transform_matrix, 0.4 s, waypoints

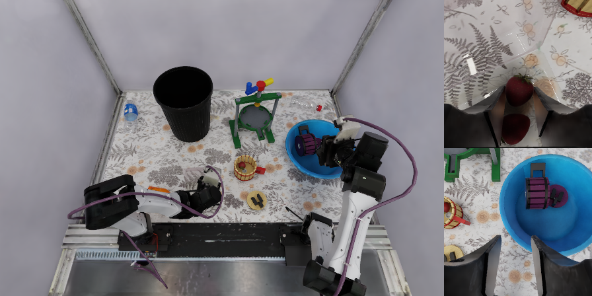R 226 -324 276, 85 15 -51, 17 -98 0, 39. L 179 60 22, 74 -29 -61, -37 -93 -1, 34. Camera -177 8 961, 51 1 -86, 1 -100 -1
right matrix: 0.504 0.173 0.846 0.226 0.088 -0.985 0.150 -0.324 0.860 -0.001 -0.511 0.276; gripper: 0.039
left matrix: 0.562 -0.369 0.740 0.179 -0.232 -0.929 -0.288 0.060 0.794 -0.010 -0.608 0.022; gripper: 0.034

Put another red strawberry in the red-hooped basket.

right matrix: 0.504 0.173 0.847 0.226 0.087 -0.985 0.149 -0.324 0.860 -0.002 -0.511 0.276; gripper: 0.040
left matrix: 0.561 -0.372 0.739 0.181 -0.235 -0.928 -0.289 0.061 0.793 -0.011 -0.609 0.023; gripper: 0.025
